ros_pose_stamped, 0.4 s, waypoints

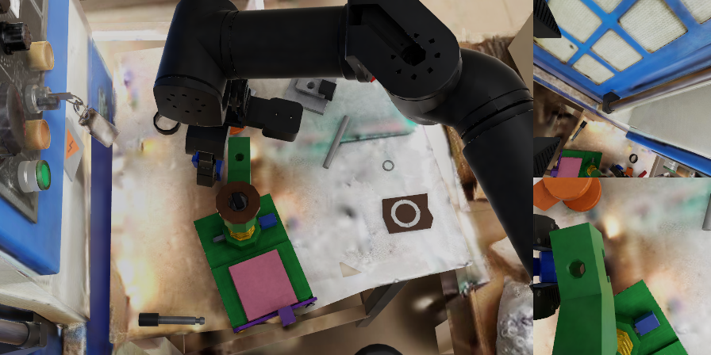R 522 -191 58, 7 4 -100, -58 82 -1, 34. L 265 234 528, 54 -9 -84, -16 -99 0, 108. Camera 169 35 1039, 26 -26 -93, -71 -71 0
right_pose: {position: {x: 0.5219, y: -0.1909, z: 0.0577}, orientation: {x: -0.302, y: 0.953, z: 0.008, w: 0.039}}
right_gripper: {position: 0.0338}
left_pose: {position: {x: 0.2653, y: 0.2339, z: 0.5277}, orientation: {x: 0.956, y: -0.077, z: 0.282, w: 0.024}}
left_gripper: {position: 0.1078}

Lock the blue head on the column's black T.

right_pose: {position: {x: 0.4979, y: -0.1763, z: 0.1886}, orientation: {x: -0.435, y: 0.898, z: -0.010, w: 0.066}}
right_gripper: {position: 0.0000}
